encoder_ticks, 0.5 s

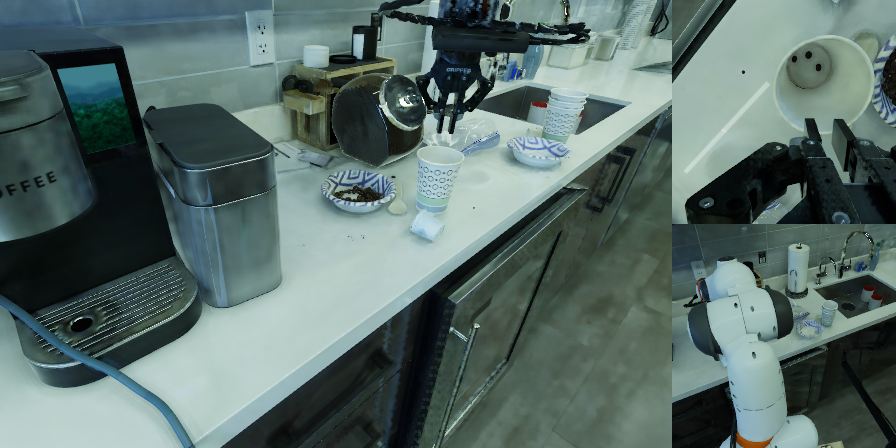R joints 8 14 -3 -107 0 122 37, 620 53 164, 1 -1 -100, 54 84 0, 18. Camera 91 566 404, 74 -40 -55, -46 -89 2
2140,2203,2011,836,2052,3435,2470,18

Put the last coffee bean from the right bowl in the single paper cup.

2088,2232,1962,873,2079,3413,2551,18
